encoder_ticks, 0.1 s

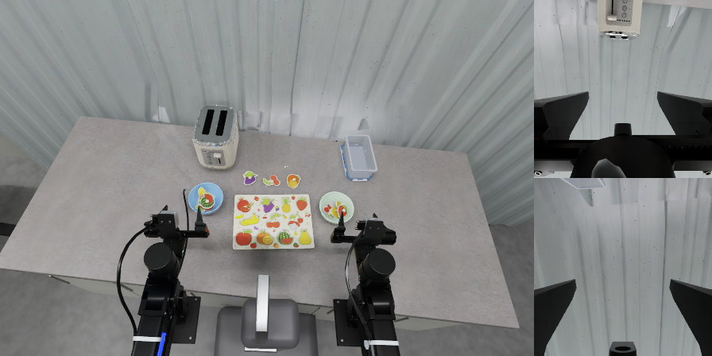R joints 0 3 0 -3 0 1, 246 -258 254, 99 -1 -14, 2 100 4, 92. L joints -2 3 2 -3 0 -3, 246 248 272, 99 -3 -11, 2 100 -6, 92. Camera -104 19 1037, 52 -1 -86, 2 -100 2
2050,2077,2048,2011,2051,2064,92,2030,2078,2076,2008,2049,2009,92

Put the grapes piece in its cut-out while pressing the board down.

2065,2087,2048,1995,2054,2044,52,1985,2179,2075,2092,2005,2004,52
